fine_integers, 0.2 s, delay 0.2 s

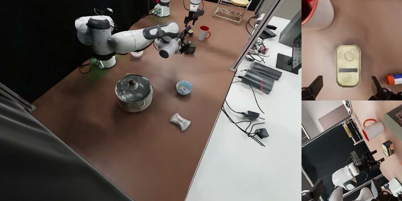R 526 -107 256, 2 100 -2, -48 -1 -87, 88. L 430 277 87, 0 0 -100, -50 -87 0, 88. Camera 836 -1125 857, -29 46 -84, 85 53 0
52625,-10722,25646,-15527,4185,3769,8840,43044,27706,8684,30324,-8137,-58,8840

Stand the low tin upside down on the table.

52643,-10749,25628,-15531,4200,3749,8829,42746,27926,3163,30317,-8147,-40,8837
